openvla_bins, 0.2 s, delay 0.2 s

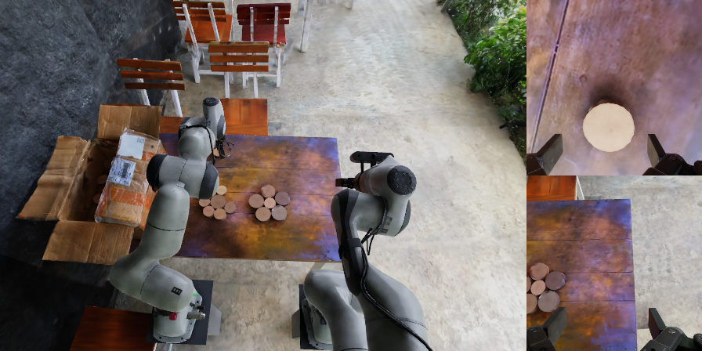R 317 30 1019, 1 5 100, 100 4 -1, 87. L -222 -126 1517, -2 51 86, -28 -83 49, 88. Camera 1277, 1 -50 -86

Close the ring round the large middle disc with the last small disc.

128 128 128 128 128 128 255 126 130 130 128 128 128 255
